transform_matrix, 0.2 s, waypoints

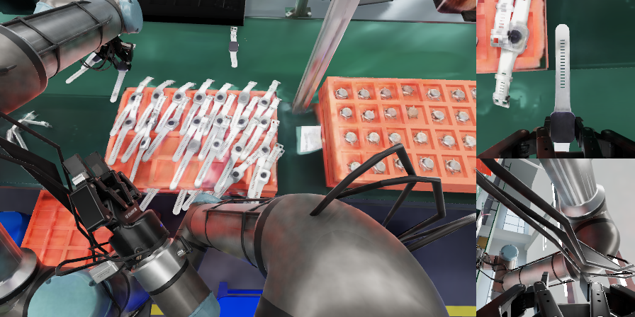R 211 229 371, 72 54 43, -48 -7 88, 48. L 694 404 61, 0 -1 -100, 8 100 -1, 35. Camera 75 -5 710, 39 1 -92, 1 -100 -1
right matrix: -0.506 -0.476 0.719 0.211 0.838 -0.072 0.541 0.229 -0.206 0.877 0.435 0.371; gripper: 0.048
left matrix: -0.997 0.082 0.000 0.694 0.082 0.997 -0.006 0.404 0.000 -0.006 -1.000 0.061; gripper: 0.035

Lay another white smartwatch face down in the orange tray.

right matrix: -0.506 -0.476 0.720 0.211 0.838 -0.072 0.541 0.229 -0.205 0.877 0.435 0.372
left matrix: -0.986 0.167 -0.024 0.650 0.169 0.974 -0.148 0.386 -0.002 -0.150 -0.989 0.132; gripper: 0.000
